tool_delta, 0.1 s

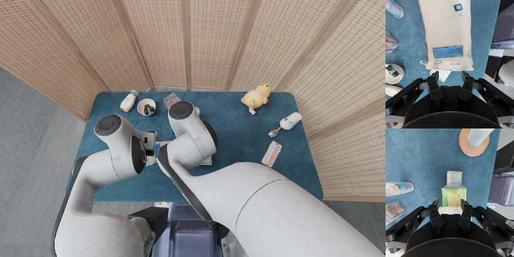R -15 679 194, 6 100 -3, 4 -3 -100, 58. L -232 676 164, -2 100 1, 2 2 -100, 62. Camera 869, -1 92 39, 100 1 0

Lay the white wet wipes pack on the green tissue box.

R516511498504493501500 L559500500499503499500
